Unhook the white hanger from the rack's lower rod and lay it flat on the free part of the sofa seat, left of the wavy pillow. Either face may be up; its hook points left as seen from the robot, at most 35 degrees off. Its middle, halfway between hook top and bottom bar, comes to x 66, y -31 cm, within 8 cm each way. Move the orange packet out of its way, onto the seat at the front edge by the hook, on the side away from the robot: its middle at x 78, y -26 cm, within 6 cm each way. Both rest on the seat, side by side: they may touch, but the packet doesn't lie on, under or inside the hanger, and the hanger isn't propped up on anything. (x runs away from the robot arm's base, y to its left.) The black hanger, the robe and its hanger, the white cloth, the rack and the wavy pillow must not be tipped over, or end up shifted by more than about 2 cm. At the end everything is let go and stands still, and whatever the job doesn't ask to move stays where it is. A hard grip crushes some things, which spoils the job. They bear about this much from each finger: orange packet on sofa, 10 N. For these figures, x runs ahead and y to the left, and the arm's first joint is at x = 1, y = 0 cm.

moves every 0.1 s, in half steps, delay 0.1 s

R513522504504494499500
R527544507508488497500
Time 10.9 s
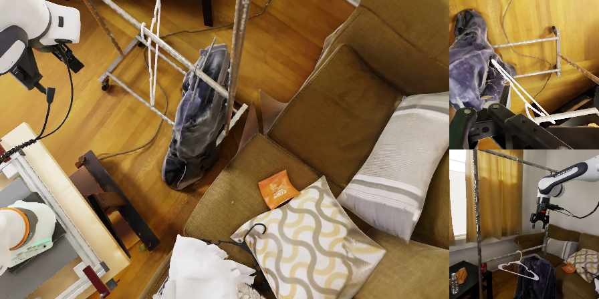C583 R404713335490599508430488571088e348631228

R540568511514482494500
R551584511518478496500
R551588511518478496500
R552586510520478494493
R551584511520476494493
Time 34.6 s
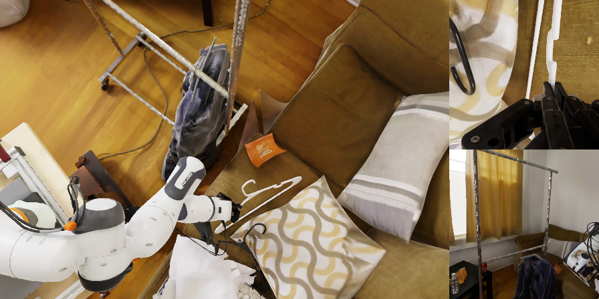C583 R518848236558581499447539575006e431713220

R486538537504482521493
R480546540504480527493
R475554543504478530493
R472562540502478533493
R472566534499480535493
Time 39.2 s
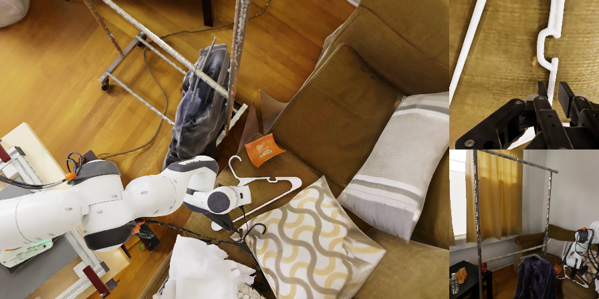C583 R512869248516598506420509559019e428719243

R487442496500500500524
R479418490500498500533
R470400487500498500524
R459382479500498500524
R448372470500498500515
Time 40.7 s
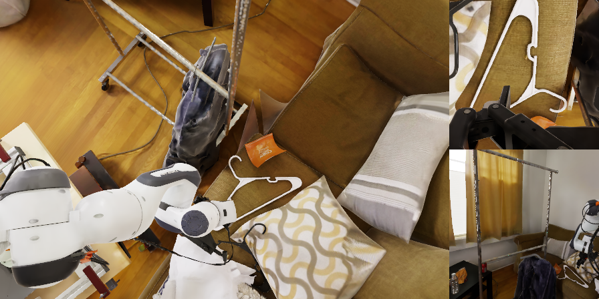C583 R498821236516598507420509559088e417670235

R497496494
R501496496
R504494496
R503494497
R504496499
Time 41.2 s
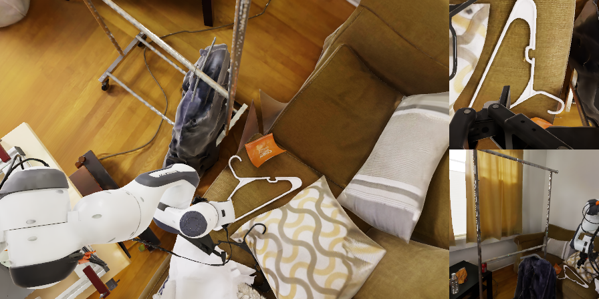C583 R496821236516599507419509558088e417669235

hold
hold
hold
hold
hold
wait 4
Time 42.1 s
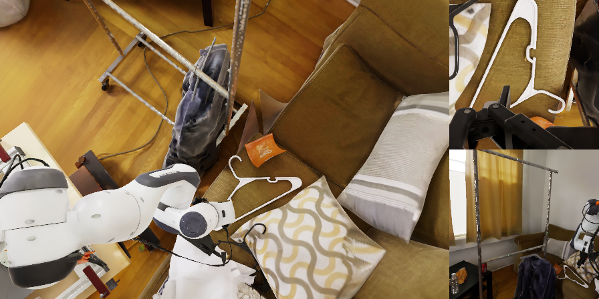C583 R496820236516598507419509558088e417668235

hold
hold
hold
hold
hold
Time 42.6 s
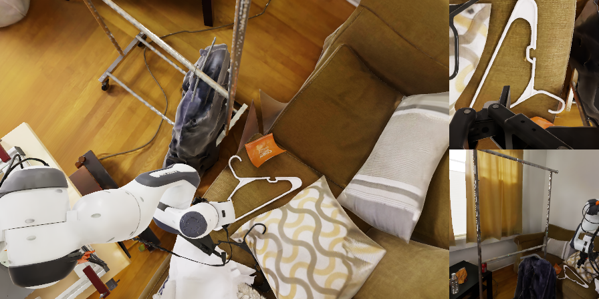C583 R496820236516599507419509558088e417668235

done
